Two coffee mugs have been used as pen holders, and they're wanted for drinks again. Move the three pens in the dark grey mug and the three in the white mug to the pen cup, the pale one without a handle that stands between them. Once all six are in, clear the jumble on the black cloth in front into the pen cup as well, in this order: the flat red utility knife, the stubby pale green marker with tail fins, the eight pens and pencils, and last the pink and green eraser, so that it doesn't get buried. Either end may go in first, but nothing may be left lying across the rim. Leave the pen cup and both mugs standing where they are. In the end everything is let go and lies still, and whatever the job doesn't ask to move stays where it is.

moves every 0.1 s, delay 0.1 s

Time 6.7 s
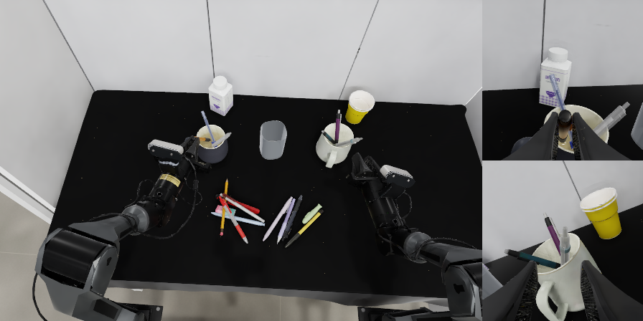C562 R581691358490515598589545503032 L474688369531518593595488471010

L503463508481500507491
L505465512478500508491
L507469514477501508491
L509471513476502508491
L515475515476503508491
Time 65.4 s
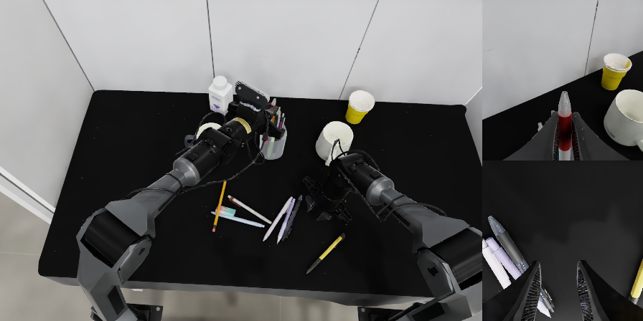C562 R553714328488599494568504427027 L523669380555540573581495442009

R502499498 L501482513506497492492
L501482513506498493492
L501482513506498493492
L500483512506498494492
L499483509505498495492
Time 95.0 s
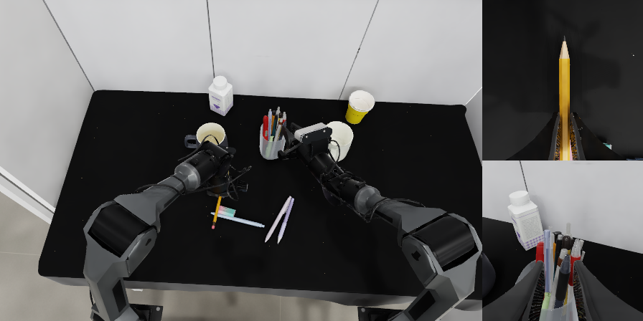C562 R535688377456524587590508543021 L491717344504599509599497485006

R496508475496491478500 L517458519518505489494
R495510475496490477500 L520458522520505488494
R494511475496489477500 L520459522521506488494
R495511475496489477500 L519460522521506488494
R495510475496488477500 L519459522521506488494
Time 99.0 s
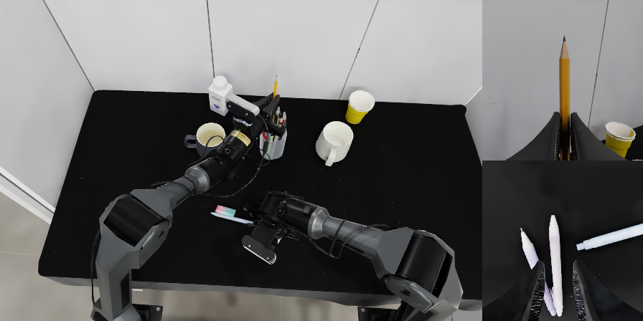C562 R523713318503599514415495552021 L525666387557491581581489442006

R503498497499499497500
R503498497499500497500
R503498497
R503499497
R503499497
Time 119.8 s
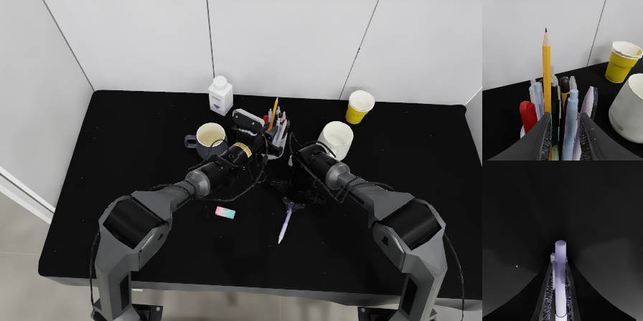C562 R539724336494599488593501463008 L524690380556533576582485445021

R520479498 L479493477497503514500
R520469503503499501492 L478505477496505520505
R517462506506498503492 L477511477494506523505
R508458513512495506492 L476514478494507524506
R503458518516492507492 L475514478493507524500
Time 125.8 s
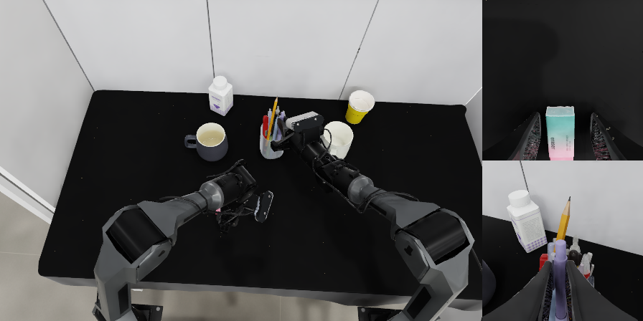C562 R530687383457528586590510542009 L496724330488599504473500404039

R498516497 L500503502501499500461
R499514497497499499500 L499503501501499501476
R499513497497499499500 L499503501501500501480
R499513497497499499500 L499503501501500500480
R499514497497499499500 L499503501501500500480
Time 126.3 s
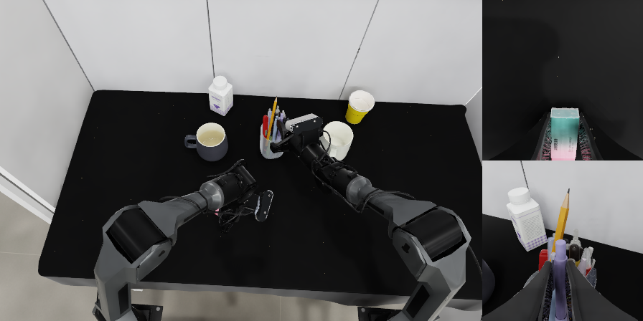C562 R530689383456528586590510543009 L496724330488599504475501403020

R499512497497499499514 L499503500
R500510497498499499512 L499503500
R500506499499500500505 L499503500
L499503500
L499503500
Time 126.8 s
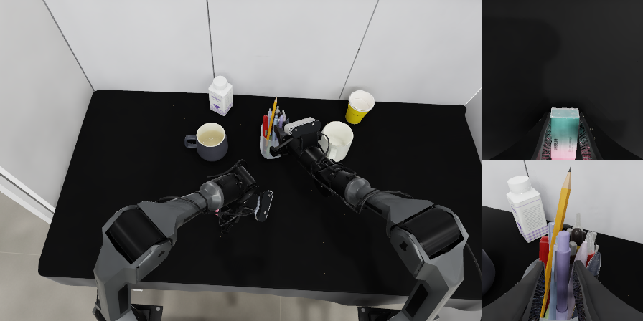C562 R530692382456530584590510543020 L496724330488599504475501403020

R500497500 L499503500
R500497500 L499503500
R500498500 L499503500
R502496497 L499498500
R504494494 L499493500
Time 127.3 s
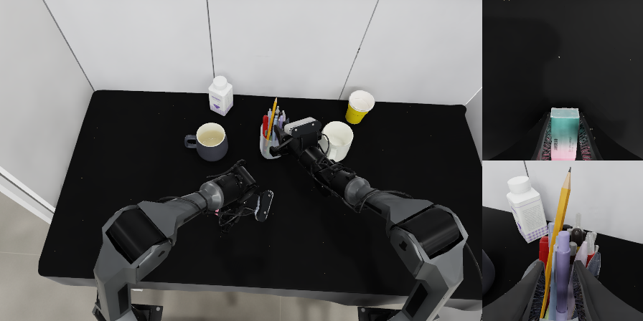C562 R530692382456530584590510543020 L496724330488599504475501403020

R508490485 L500483501
R512483479 L500472502501499499490
R518481472500500499500 L503467507504496496490
R522482468 L505466510507493493490
R519488475499501498500 L504473509507493494490
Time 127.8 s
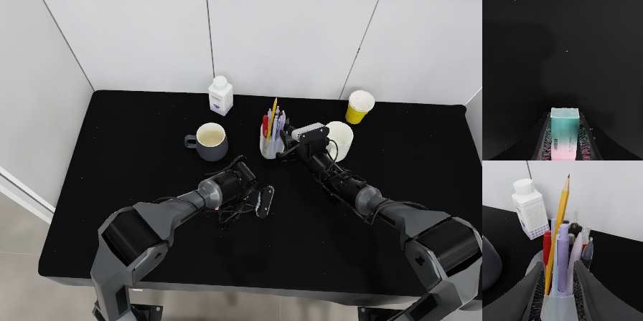C562 R534688375456530585590510543020 L497719332490599507477504403020

R521492474499501497509 L505477511507492492490
R524492471499501496509 L507478514509491490490
R526493470499501495500 L509478516510490489490
R527492469499501495505 L510478517510489488490
R527492468499501495505 L509479517510489488490
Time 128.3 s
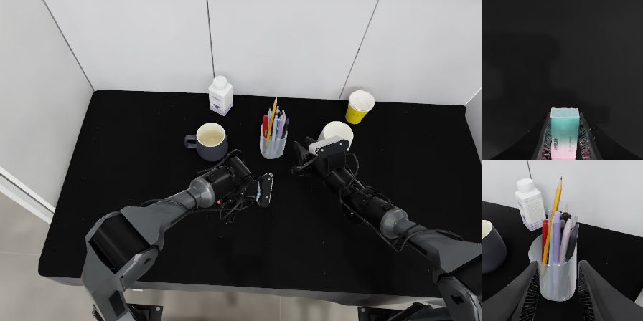C562 R543683363457530585590508542029 L499712336499599515490515402020

R526493469499501495500 L508479516510490488490
R526494469499502495505 L509478517510490487490
R527494467499502495505 L509477518510489486490
R523496472499501495500 L508479516509490488490
R519497478498501496500 L509477517510489486490
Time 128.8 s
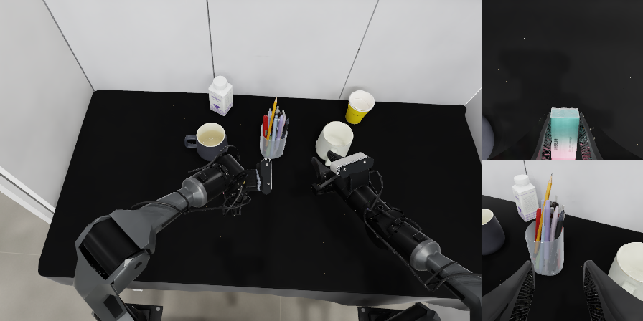C562 R553678350460532586591504540037 L503707342511596527508526404020

R515498482498501496500 L510475520511488484490
R510500488498501497500 L512471523512488481490
R506502493499500497500 L513470524512487479490
R504503497 L512469524512488478490
R503503498 L513469524511488478490
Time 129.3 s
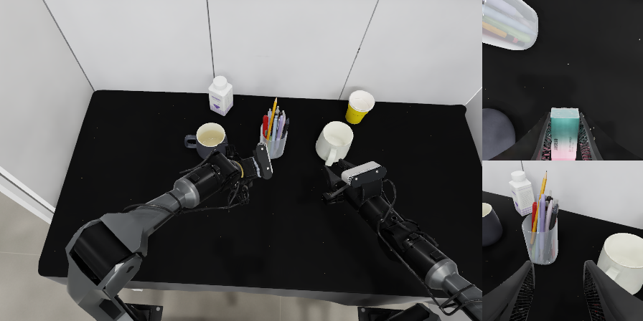C562 R557677344462533586592502539037 L507701350525588541530534411020

R502502498 L513468524511488477490
R502501498 L514467524510489477490
R501501498 L513467524510490476490
R501502499 L513466524509491475490
L513467523509491474490
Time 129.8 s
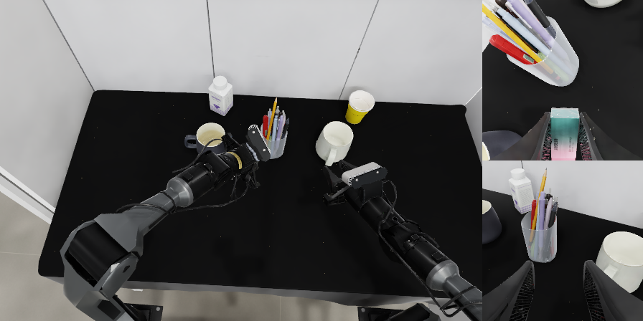C562 R557677344462534586592501540037 L512693360540572556552532421020

L513468523509491474490
L513473524510491475490
L513479525509491475490
L513486524508491476490
L511490521508492478490
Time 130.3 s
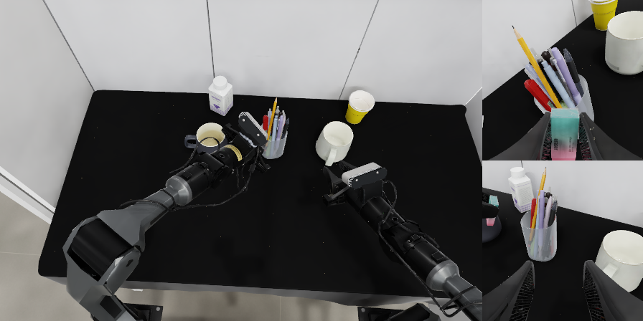C562 R558677344462534586592501540037 L518686369553550568569521431020

L508490517507494482490
L506489515506495484490
L505489513505496486490
L504489511505497488490
L504490510505498490490
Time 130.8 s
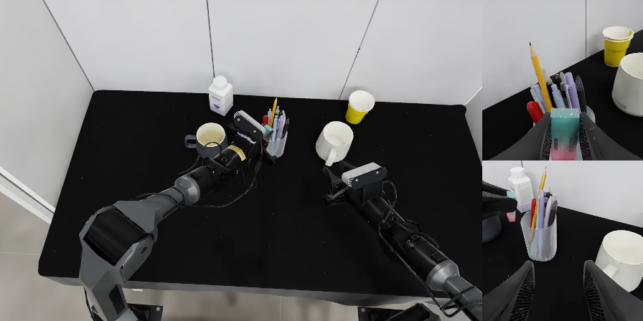C562 R558677344462534586592501540037 L521686375556534575578508438020

L504490508504498492490
L504490508504498491490
L504489509505498491490
L503488507504499492490
L502487505504499495490
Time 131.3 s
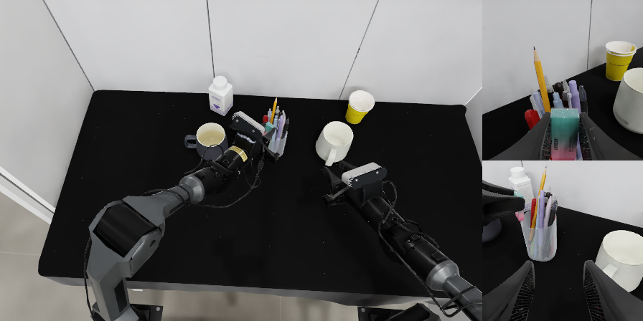C562 R558677344462534586592501540037 L523687378557527577580502440020

L500487503503499496490
L500487502503500497490
L501488502503500498490
L500488502502500498490
L500489502
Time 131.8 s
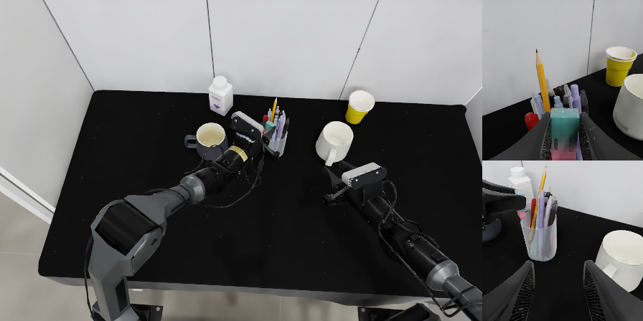C562 R558677344462534586592501540037 L523686379558525578580500440020

L500491502
L500492501
L500494500
L500495500
L500497500
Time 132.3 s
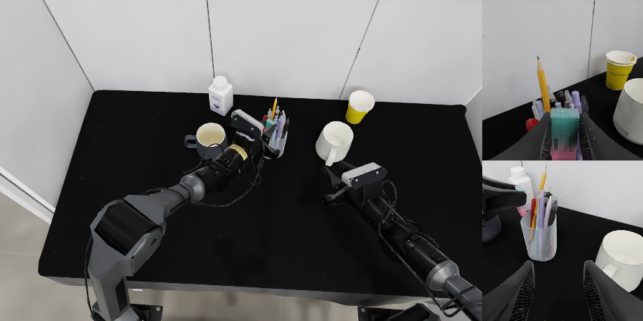C562 R558677344462534586592501540037 L523685379558523578580500440020

hold
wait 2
L502505501
L503509502
L504517504501500500508
L505526505
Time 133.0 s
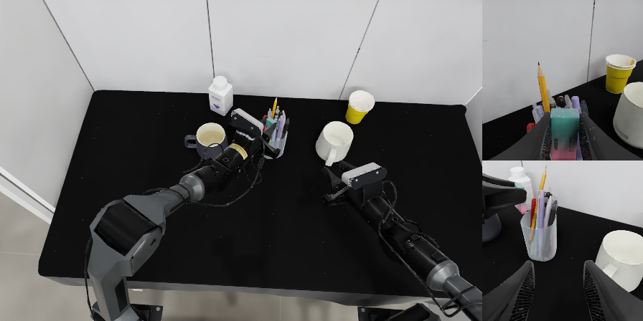C562 R558677344462534586592501540037 L523684379558522578580500440020

L504530503
L502530501
L501525500
L500523499
L500519499
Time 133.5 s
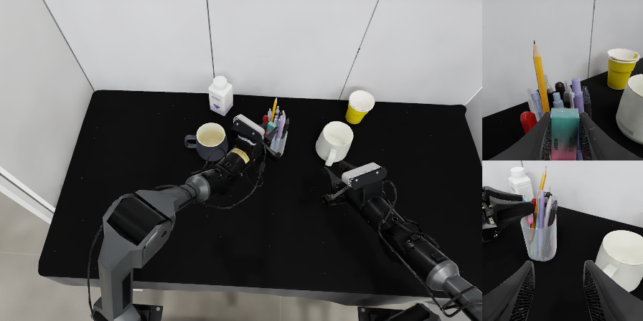C562 R558677344462534586592501540037 L524691381559520579580500440021

L500515499
L499513499498499502514
L499513498498499502512
L500513498498500502506
L500513498497500502500
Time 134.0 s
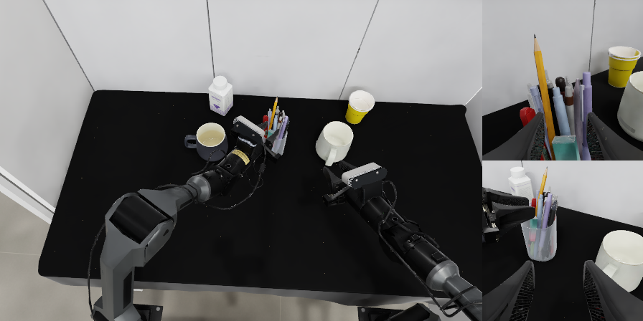C562 R558677344462534586592501540037 L524692381558520579580501440032

L500511498
L500508498
L500506498
L501504499
L499501496
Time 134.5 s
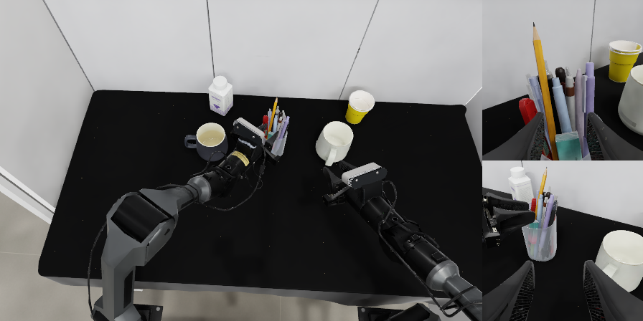C562 R558677344462534586592501540037 L524694381558522579580500441032

L496498493
L489491486
L484482480
L478474477502499499508
L473471477502498499508
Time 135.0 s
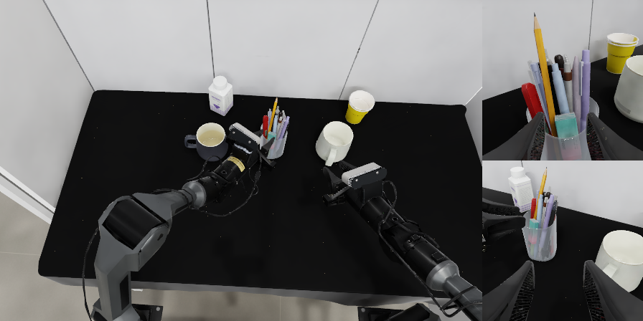C562 R558677344462534586592501540037 L521694375558525578580500440034

L477475483
L474475485501497499509
L470476483501497499509
L470477483501496500505
L473479485501497500509
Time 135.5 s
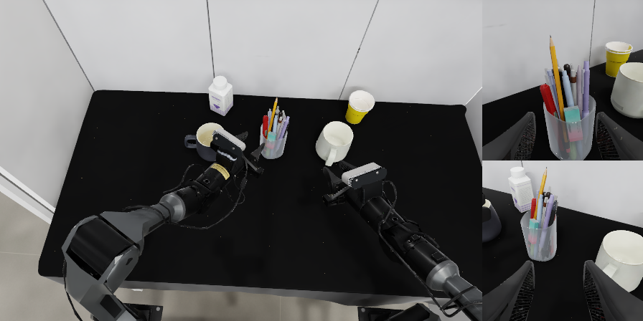C562 R558677344462534586592501540037 L511685367556523579582500442048

L477482488501497500508
L480484489
L483486491
L485488493500498500500
L489490495
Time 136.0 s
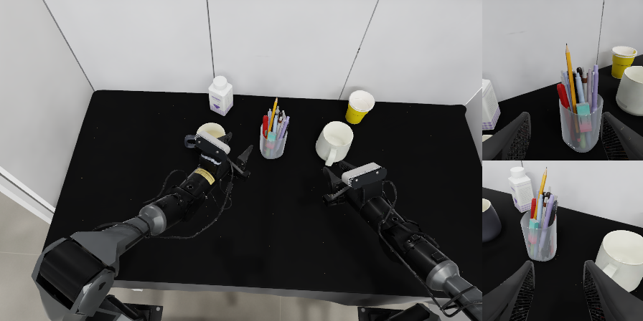C562 R558677344462534586592501540037 L503680362554523581583501445056

L491491496
L491492496
L490492496
L490491496501498499500
L492491496
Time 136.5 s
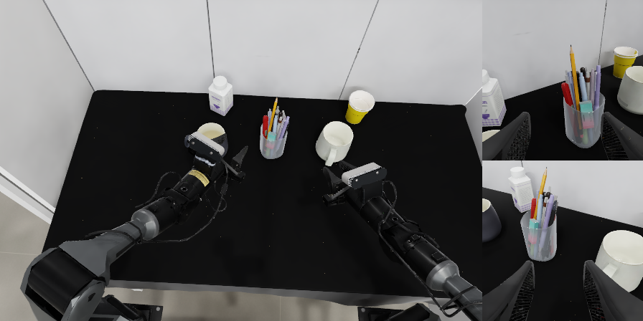C562 R558677344462534586592501540037 L500678360553523582584501446056

L494493497
L495494499
L496495500
L497495500
L497495500
L497495500
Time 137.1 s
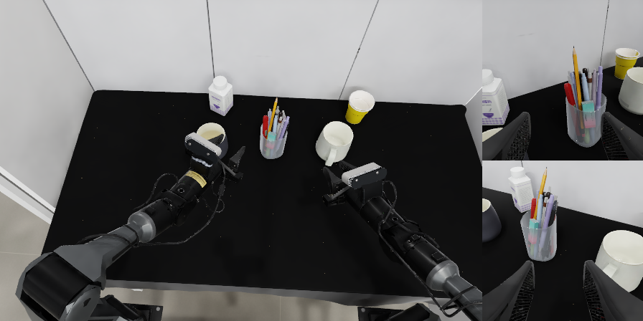C562 R558677344462534586592501540037 L499677359552523582585500447056

L497496500
L498498500
hold
hold
hold
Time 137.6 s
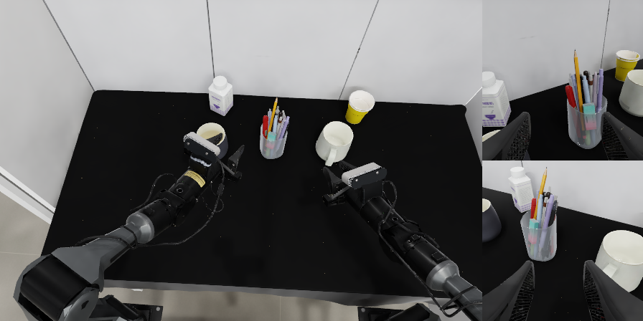C562 R558677344462534586592501540037 L498676359552522583585500447056

hold
hold
hold
hold
hold
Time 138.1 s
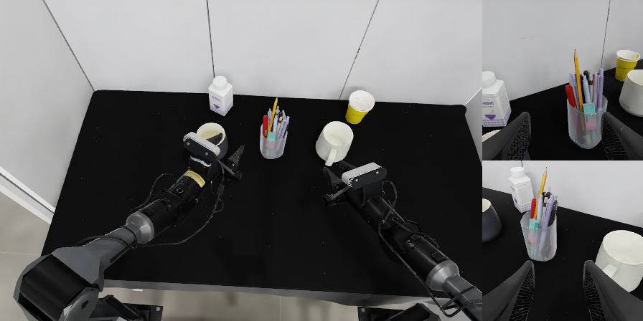C562 R558677344462534586592501540037 L498676359552522583585500447056

hold
hold
hold
hold
hold
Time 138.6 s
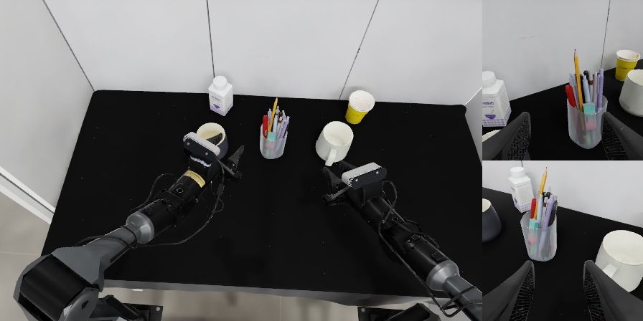C562 R558677344462534586592501540037 L498676359552522583585500447056

done
